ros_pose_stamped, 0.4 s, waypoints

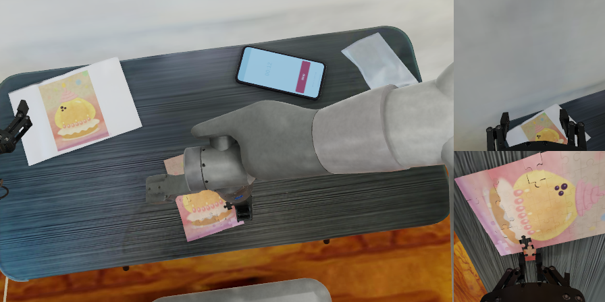R 328 -30 14, 0 -16 -99, 100 -4 1, 14. L 460 317 233, 93 -25 -28, -27 -96 -1, 70. Camera 144 27 964, 28 -3 -96, -12 -99 0
right_pose: {position: {x: 0.3277, y: -0.0301, z: 0.0142}, orientation: {x: 0.719, y: 0.690, z: -0.056, w: 0.059}}
right_gripper: {position: 0.0136}
left_pose: {position: {x: 0.4604, y: 0.3175, z: 0.2329}, orientation: {x: 0.791, y: -0.110, z: 0.596, w: 0.077}}
left_gripper: {position: 0.0704}

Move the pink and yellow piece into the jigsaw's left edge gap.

right_pose: {position: {x: 0.3286, y: -0.0297, z: 0.0125}, orientation: {x: 0.671, y: 0.737, z: -0.056, w: 0.061}}
right_gripper: {position: 0.0103}
